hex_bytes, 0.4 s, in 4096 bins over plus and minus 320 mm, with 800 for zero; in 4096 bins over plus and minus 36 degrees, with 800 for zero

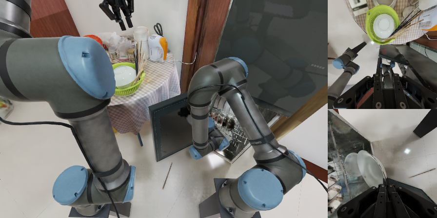R 296 1023 512, 15 98 10, -72 18 -67, 4. L -145 246 610, 25 95 -20, 66 -1 76, 30. Camera 1273, 0 78 63, 100 0 0

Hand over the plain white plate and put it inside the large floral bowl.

8D07489CBA8D714852FFF800800800800800800A6F
